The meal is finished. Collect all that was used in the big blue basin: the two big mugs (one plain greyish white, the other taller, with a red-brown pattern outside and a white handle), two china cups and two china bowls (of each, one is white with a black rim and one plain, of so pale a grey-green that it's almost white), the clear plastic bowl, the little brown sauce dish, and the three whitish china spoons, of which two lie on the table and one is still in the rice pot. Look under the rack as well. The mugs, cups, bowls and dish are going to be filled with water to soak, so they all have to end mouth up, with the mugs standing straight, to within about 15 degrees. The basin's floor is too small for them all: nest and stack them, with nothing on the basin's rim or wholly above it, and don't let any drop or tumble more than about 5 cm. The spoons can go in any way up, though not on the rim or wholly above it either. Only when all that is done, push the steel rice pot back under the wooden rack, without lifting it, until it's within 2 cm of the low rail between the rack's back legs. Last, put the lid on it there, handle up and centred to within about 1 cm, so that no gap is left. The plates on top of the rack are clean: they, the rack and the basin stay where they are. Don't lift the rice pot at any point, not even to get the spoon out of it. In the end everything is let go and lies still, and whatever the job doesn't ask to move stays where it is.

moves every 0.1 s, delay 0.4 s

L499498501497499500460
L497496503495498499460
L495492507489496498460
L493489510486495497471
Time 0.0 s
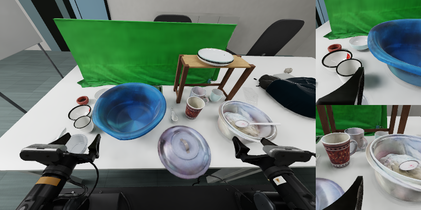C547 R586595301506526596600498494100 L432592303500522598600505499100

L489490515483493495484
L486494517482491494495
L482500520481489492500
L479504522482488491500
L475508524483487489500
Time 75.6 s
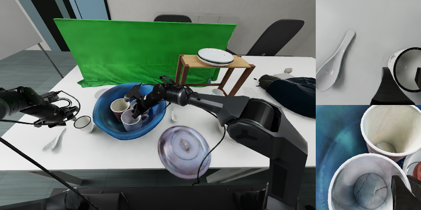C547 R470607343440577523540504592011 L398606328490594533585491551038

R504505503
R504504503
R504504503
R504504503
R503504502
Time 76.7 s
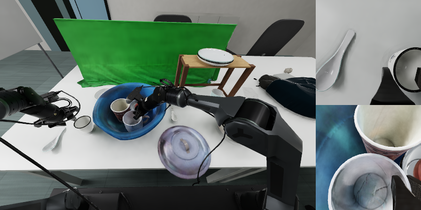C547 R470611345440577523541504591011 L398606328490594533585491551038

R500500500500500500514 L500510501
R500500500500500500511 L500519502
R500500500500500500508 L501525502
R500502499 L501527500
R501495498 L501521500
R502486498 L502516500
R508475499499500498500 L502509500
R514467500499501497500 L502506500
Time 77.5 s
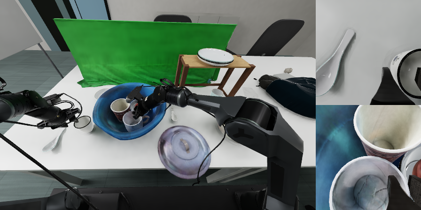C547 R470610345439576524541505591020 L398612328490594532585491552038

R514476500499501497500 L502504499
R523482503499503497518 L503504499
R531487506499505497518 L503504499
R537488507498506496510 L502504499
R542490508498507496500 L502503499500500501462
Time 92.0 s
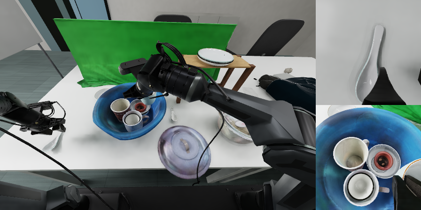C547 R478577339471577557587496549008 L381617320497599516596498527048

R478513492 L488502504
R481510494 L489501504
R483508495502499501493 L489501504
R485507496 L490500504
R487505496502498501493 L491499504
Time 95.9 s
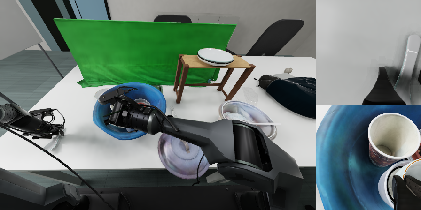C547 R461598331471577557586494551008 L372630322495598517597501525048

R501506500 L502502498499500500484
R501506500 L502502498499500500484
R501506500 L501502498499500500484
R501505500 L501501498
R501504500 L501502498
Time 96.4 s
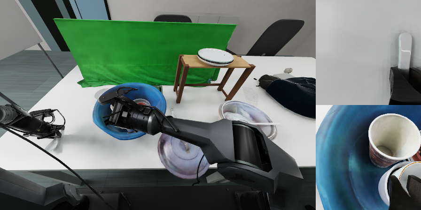C547 R460598331471576558585494552018 L373630321495598517597500525017

R501493499 L501501498
R501483499 L501501498
R505473500498501499500 L501490498
R509467501 L501480498
R520473504496502499500 L509469503500499500490
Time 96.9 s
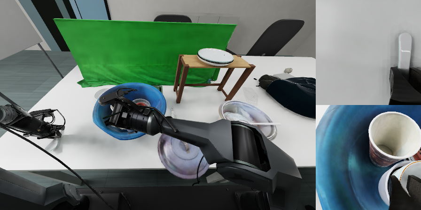C547 R460599331471576558585493552018 L373630321495598517597500525017

R530479508496503499500 L515459509
R535482512495504500500 L517455516503498501490
R538488513495505500540 L521457520503498501490
R539493512495505500540 L525460521503498501490
R540495512494504500526 L528461522502498502490
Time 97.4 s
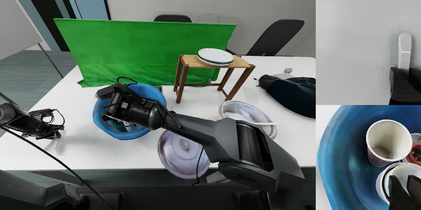C547 R462591331472578556586494551018 L375627319497599514596499526017

R529495510496503500507 L521468519503499502490
R528495510497502501500 L522468519503498502490
R529495510497502502500 L525467520503498501490
R534496511496503502500 L530464522503497502490
R527495510497503502500 L523468519504498502490
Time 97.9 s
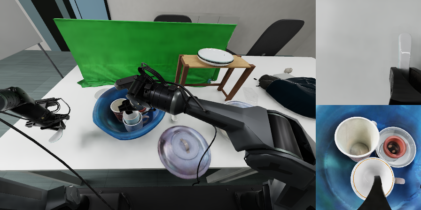C547 R477588336477582552590497544057 L385615325497599514596499529017

R527495510497503502500 L524469518504498501490
R528496509497502502500 L526468519504498501490
R533497511497503502500 L531464522504497501490
R526496509498502502500 L525468518504498501490
R526496509498502502500 L526469517505497501490
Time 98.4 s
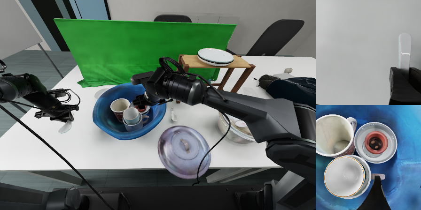C547 R489588340479585549592500540057 L396607330496599514595499532017

R527497509497502502500 L529469518505497501490
R532497511497503502500 L533466521506497501490
R525497509498502502500 L526470517506498501490
R525499509498502502500 L528473518506498500490
R526501509498503502500 L531475519507497500490
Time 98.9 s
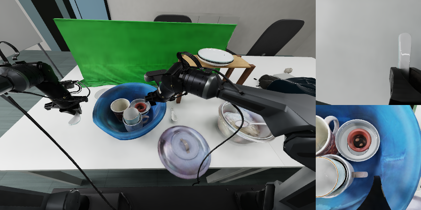C547 R501588344480587546594503535057 L407600336495599514594499535017

R530502511497504502500 L537474522508497500490
R524501509498503502500 L529479518507497500490
R522504509498502502500 L530483519506497499490
R522508509498502502500 L532486521506497499490
R525511511498503501500 L538487524506497499490
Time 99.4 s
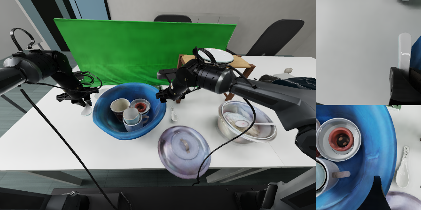C547 R512589348482589543595505530057 L420592343494598519593498538017

R519508509499503501500 L531488520505498499490
R516511509499503501500 L531489521505497499490
R514516510499503501500 L533491523505496498490
R516522511498503500500 L538492525506496498490
R512519509498503500500 L530491520505497498490
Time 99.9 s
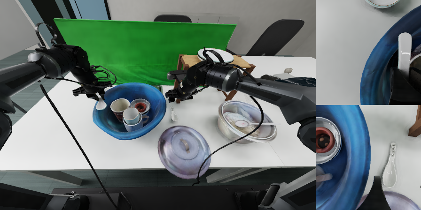C547 R524594352484590540597507524057 L434590350494597525591495541017

R511521509498503500500 L531492521506496499490
R510524510498503500500 L533491523507496499490
R511528511498504500500 L539492526507495499490
R508522509498503500500 L531491521506496498490
R505523509498504499500 L532495517507496500490
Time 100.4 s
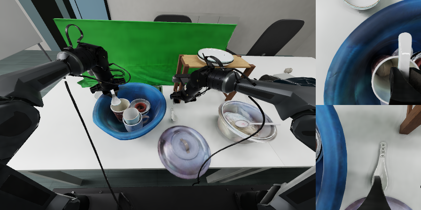C547 R529601355487591538598506519057 L446591357494596527589492546017

R503524510498505498500 L533499515507496502490
R503526511499506498500 L536501515508496503490
R502517510500504499500 L528497513507497501490
R499512510501503499500 L521499509508499501490
R497509509 L516500506508500502490
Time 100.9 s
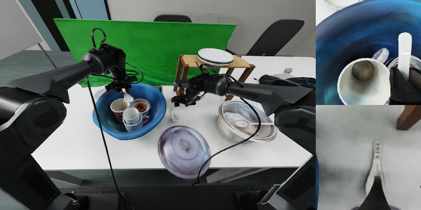C547 R532610357490593536599505515057 L458593364492595531586491550017

R496509508501503499500 L515503505508500502490
R495507507 L514504503507501502490
R495505507 L512503503506501501490
R495503506501501500500 L510501503506501501490
R496503506 L509500503505501501490
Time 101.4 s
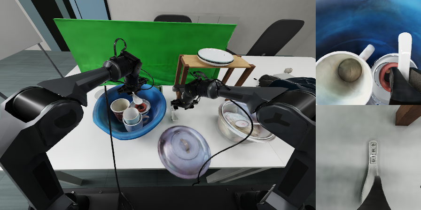C547 R533620360495594534600502509057 L467598365486592537585492552017

R496502505501501499500 L509499503505501501490
R496502505 L509499503505501501490
R496502505 L509499503504501500490
R497501504 L507497504504501500490
R498499503 L506495504503500499490
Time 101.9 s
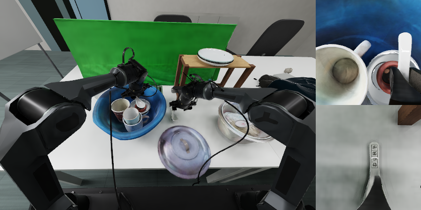C547 R532623361497594533600501507057 L470601365483590540585493552017

R498497503 L505493504503500499490
R498497503 L505493504
R498497503 L504492504
R498497503 L504492504
R498497503 L504493504
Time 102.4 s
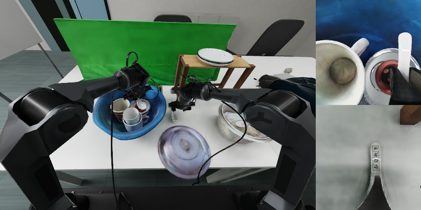C547 R532624361498594533600500507057 L471603365482589542585493552017

R499498502 L504493504
L503494503
L501496502
L500498501
hold
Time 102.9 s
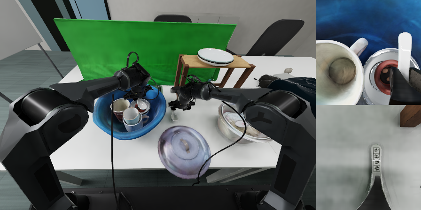C547 R531623362498594534600500507057 L472603365483589542585492551017

hold
R499501499500504500500 L499501500498500501490
R499501498500507500500 L499503500495500502490
R497502497500511500500 L499511499492500504490
R497503496499513500500 L498521496489500504490
R494508496498513500500 L497527494490500503490
R492513497498512500500 L497528495493500502490
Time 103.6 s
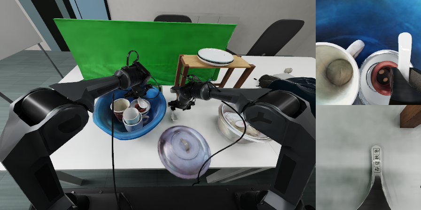C547 R531623362498594535600500504057 L473601367484588545586490551017

R490516498499507499500 L497522496495500501490
R489516498499504499500 L497519496497500501490
R491512499 L497515496497500501490
R493508500 L497512496
R497504500 L496509497497499501514
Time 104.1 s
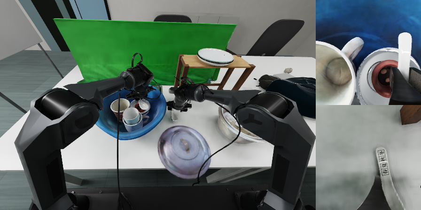C547 R528626362502594535599501490057 L473607366481591538586497551017

L496508497497499501512
L496508496498499501509
L496507496
L497505497
L498502499
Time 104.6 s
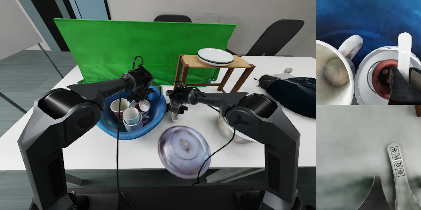C547 R524630362504594535599500488057 L474609366481591537586498550027

hold
hold
R501500499499500500460 L502492498
R501500499500500500460 L503483496
R500500499500500500460 L500469491500499499500
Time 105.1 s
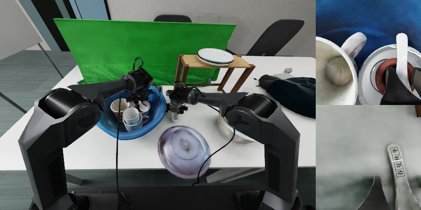C547 R524630362504594535599501488057 L473611365480591536586499551027

R500501499500500500476 L497457487502497498500
R501501499499500500483 L498458487502497498500
R501500499500500500484 L490463483503495498500
R501500499500500500484 L482468479503493498500
L479473477503493498500
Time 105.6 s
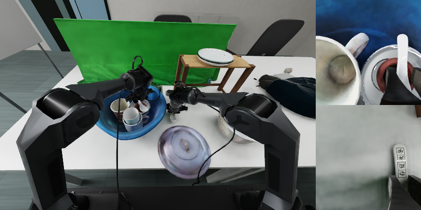C547 R524630362504594535599501488018 L472607364479591535585499552027

R505495499 L472478476503491498500
R510490498 L467482476504490499500
R512487498 L466484477504490500500
R520481499500498500490 L465485478504490500500
R527477500500497501490 L464485478504490499500
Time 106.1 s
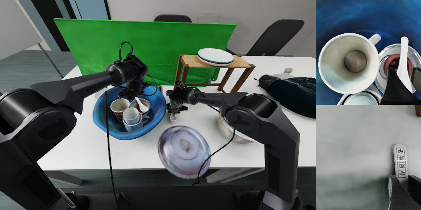C547 R524630362504594535599501488018 L467595358479590537581495558027

R529478500500496502490 L466486480504491499500
R521472500500494502490 L466486480505491499500
R512467499500492502490 L465486479506491499500
R505466499501492502490 L469487480505492499500
R495463499501492501490 L470488481505492500500
